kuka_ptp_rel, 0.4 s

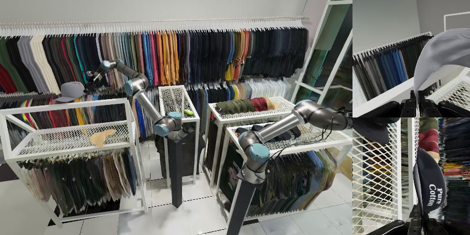R joints 44 -35 40 -86 -28 -10, 834 -675 221, 57 67 -47, 31 35 88, 7. L joints 184 -41 26 -37 -28 60, -410 1027 389, -87 -33 -37, -28 94 -17, 7. Camera -915 -466 945, 64 56 -53, 65 -76 -2

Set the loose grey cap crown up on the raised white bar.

R: GRIP(0.2)
L: PTP_REL {A1 3.57, A2 2.52, A3 -2.48, A4 -3.44, A5 1.96, A6 4.48}
L: GRIP(0.0)
